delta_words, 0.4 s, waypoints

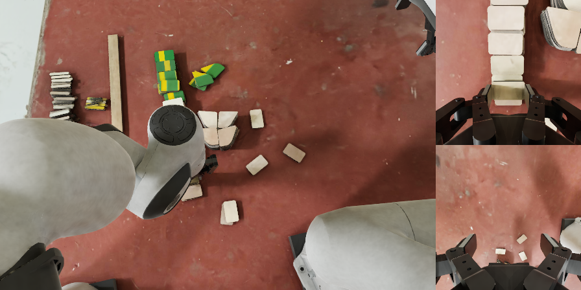R 323 609 401, 1 100 -2, 23 -2 -97, 85. L -67 912 221, -1 100 0, 97 1 22, 44. Camera 966, 0 95 31, 100 0 0

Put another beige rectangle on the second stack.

R right 0 tipaway 0 L down 7 away 3 tipaway 0 close 40
